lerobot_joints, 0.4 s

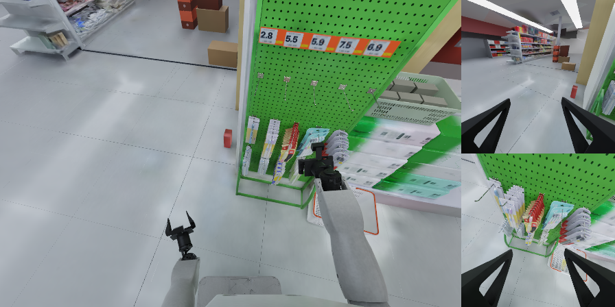R joints 5 -10 0 98 1 -41 0, 605 -298 943, 80 -9 -60, 2 -98 18, 89. L joints -10 -1 5 -48 -2 -52 -18, 424 318 697, 92 38 0, 38 -92 -2, 89. Torso joints -135. Base. Camera 161 60 1646, 56 0 -83, 0 -100 0
{"right_j1.pos": 4.9, "right_j2.pos": -9.6, "right_j3.pos": -0.2, "right_j4.pos": 98.3, "right_j5.pos": 1.0, "right_j6.pos": -40.8, "right_j7.pos": 0.5, "right_grip.pos": 99, "left_j1.pos": -10.0, "left_j2.pos": -1.1, "left_j3.pos": 5.4, "left_j4.pos": -47.8, "left_j5.pos": -1.6, "left_j6.pos": -51.9, "left_j7.pos": -18.3, "left_grip.pos": 99, "t1.pos": -135.0, "forward.pos": 0.0, "left.pos": 0.0, "turn_left.pos": 0.0}

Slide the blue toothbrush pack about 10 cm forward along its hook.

{"right_j1.pos": 4.9, "right_j2.pos": -9.6, "right_j3.pos": -0.2, "right_j4.pos": 98.3, "right_j5.pos": 1.0, "right_j6.pos": -40.8, "right_j7.pos": 0.5, "right_grip.pos": 99, "left_j1.pos": -9.9, "left_j2.pos": -1.1, "left_j3.pos": 5.4, "left_j4.pos": -47.8, "left_j5.pos": -1.6, "left_j6.pos": -51.9, "left_j7.pos": -18.3, "left_grip.pos": 99, "t1.pos": -135.0, "forward.pos": 19.7, "left.pos": 2.8, "turn_left.pos": -2.3}
